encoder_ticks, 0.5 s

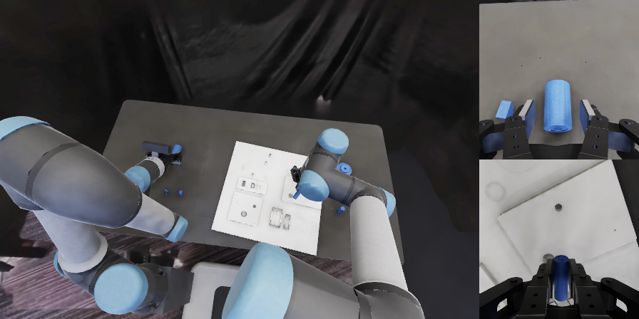R joints -202 -94 132 -120 -89 12, 370 -250 90, -12 6 -99, -56 -83 1, 14. L joints -203 -68 153 -218 -78 -12, 474 253 62, 70 -7 -71, -9 -100 0, 44. Camera 40 -42 951, 44 3 -90, 10 -100 2
-252,973,3551,684,1036,2183,14,-261,1272,3784,-435,1164,1906,44

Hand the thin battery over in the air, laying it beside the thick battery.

-128,1040,3441,708,1099,2530,0,-261,1272,3784,-435,1164,1906,44
